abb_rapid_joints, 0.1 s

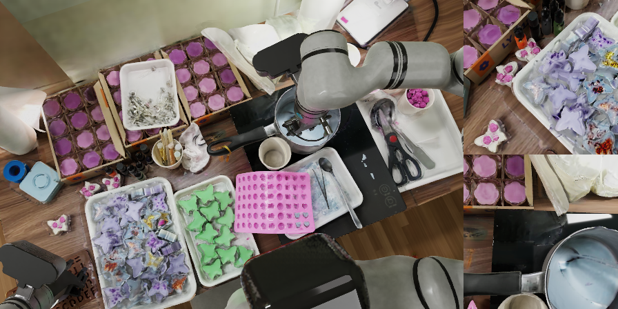R joints 72 76 -125 -95 -96 -102 248, 309 -166 219, 3 -11 -99, 2 -99 11, 19. L joints 17 -70 85 113 105 76 -139, 223 370 130, 26 -17 -95, -76 -64 -9, 26. Camera 133 59 1008, 22 -9 -97, -37 -93 0
T_ROB_R: MoveAbsJ [71.9,75.7,-125.2,-95.2,-95.8,-102.1,248.4], vmax, fine, tool0;
T_ROB_R: g_MoveTo 19.3;
T_ROB_L: MoveAbsJ [17.1,-70.3,84.7,112.8,105.0,75.6,-139.4], vmax, fine, tool0;
T_ROB_L: g_MoveTo 26.1;

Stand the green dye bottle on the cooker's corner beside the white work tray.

T_ROB_R: MoveAbsJ [57.8,65.1,-117.7,-100.3,-96.2,-100.9,237.9], vmax, fine, tool0;
T_ROB_R: g_MoveTo 20.4;
T_ROB_L: MoveAbsJ [10.0,-76.9,90.5,118.6,115.7,76.3,-159.5], vmax, fine, tool0;
T_ROB_L: g_MoveTo 26.8;
